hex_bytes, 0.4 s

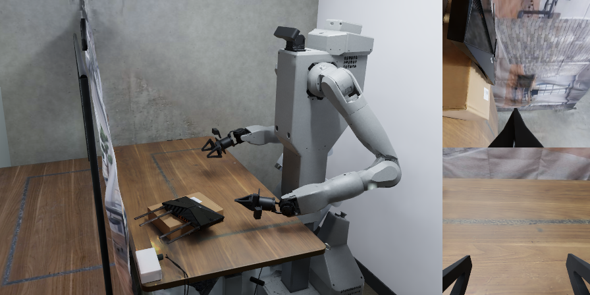R -81 751 1977, -88 34 -32, -35 -2 94, 89. L 68 782 1491, -99 -8 11, 8 -100 -1, 0. Camera 908, 0 34 94, 100 0 0

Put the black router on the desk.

80080080080080080002791B7697D786C7287F3760
